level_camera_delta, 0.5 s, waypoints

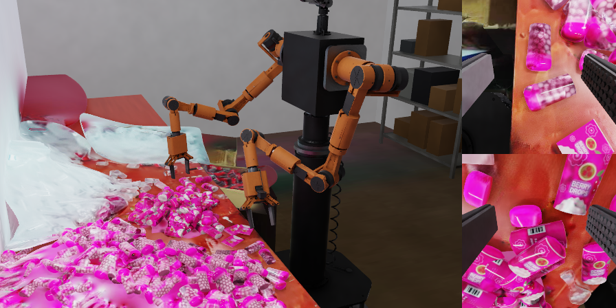R -226 848 2035, 7 100 -5, 75 -2 67, 71. L 110 813 1497, 16 85 -51, -93 -4 -36, 72. Camera 910, 0 34 94, 100 0 0

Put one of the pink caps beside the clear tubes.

R500502473506493507501 L502501498500500500501
